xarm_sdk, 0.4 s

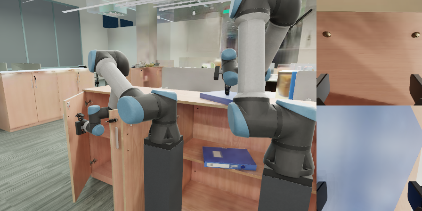R 540 96 490, 68 12 -72, 71 13 69, 85. L 131 1071 219, 17 99 0, 0 0 100, 85. Camera -803 -215 678, 83 51 -22, 53 -85 0
right.set_servo_cartesian([539.6, 95.8, 489.8, 136.2, 0.0, 100.1])
right.set_gripper_position(849)
left.set_servo_cartesian([131.0, 1070.7, 218.9, 90.1, 0.1, 170.1])
left.set_gripper_position(846)

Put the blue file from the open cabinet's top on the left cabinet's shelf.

right.set_servo_cartesian([544.1, 96.3, 485.6, 135.8, 0.0, 100.1])
left.set_servo_cartesian([131.0, 1070.6, 218.8, 90.1, 0.2, 170.2])
left.set_gripper_position(850)
